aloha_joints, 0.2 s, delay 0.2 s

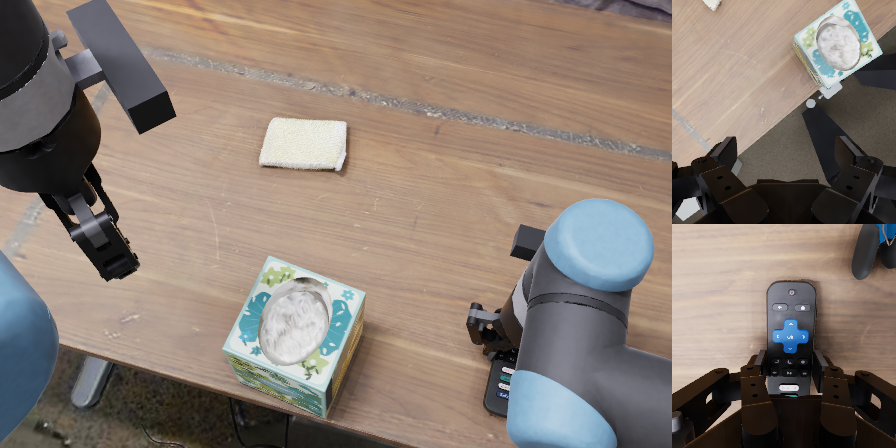R joints -183 -80 133 -143 -90 0, 420 -138 26, 0 0 -100, -6 -100 0, 38. L joints -205 -116 115 -90 -89 17, 338 244 311, 2 0 -100, -66 -75 -2, 85. Camera 150 -2 759, 46 13 -88, 26 -97 0
[-3.578, -2.027, 2.009, -1.571, -1.557, 0.291, 1.00, -3.197, -1.393, 2.313, -2.495, -1.570, 0.007, 0.45]

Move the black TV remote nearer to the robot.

[-3.569, -2.029, 2.031, -1.605, -1.572, 0.326, 0.76, -3.195, -1.393, 2.312, -2.489, -1.570, 0.009, 0.77]
